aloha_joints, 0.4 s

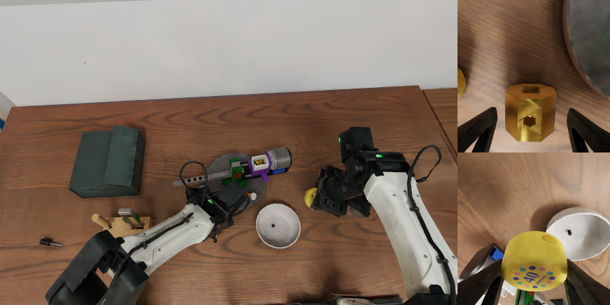R joints -5 83 66 -66 -12 109, 271 -241 160, 13 19 -97, -91 41 -4, 53. L joints -45 104 60 -40 -13 -66, 259 45 40, 24 9 -97, 35 -93 0, 65. Camera 55 -3 819, 48 -3 -88, -6 -100 -1
[-0.788, 1.821, 1.047, -0.696, -0.235, -1.145, 0.72, -0.091, 1.444, 1.154, -1.158, -0.204, 1.904, 0.59]

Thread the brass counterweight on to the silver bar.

[-0.779, 1.853, 1.028, -0.648, -0.230, -1.116, 0.71, -0.091, 1.444, 1.154, -1.158, -0.204, 1.904, 0.48]
